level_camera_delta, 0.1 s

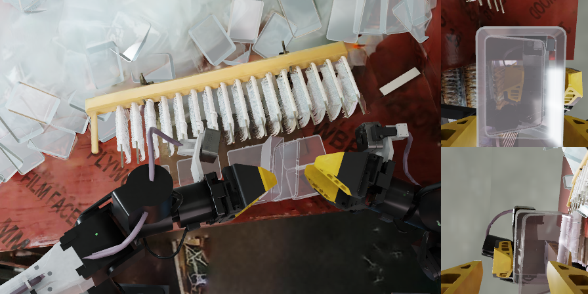R 63 674 199, -91 -24 34, -22 97 7, 49. L -18 685 177, 92 27 29, 28 -96 -1, 59. Camera 933, -11 94 33, 99 12 0

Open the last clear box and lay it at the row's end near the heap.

R505485496494505512484 L496472513508485507486
